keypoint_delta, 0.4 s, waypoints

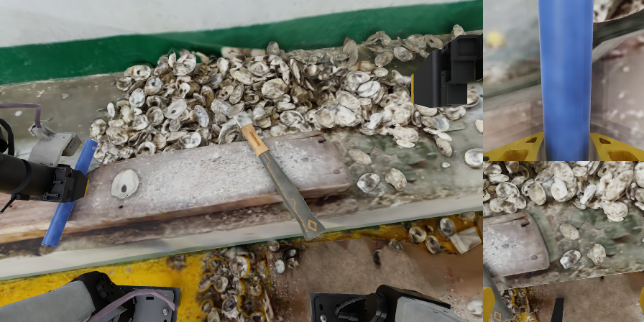R 271 243 214, 0 89 45, 100 0 0, 94. L -360 478 181, 2 97 22, 100 0 -9, 25. Camera 545, -2 90 44, 100 2 0

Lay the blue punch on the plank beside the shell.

R500500500 L500503495496499501509499499
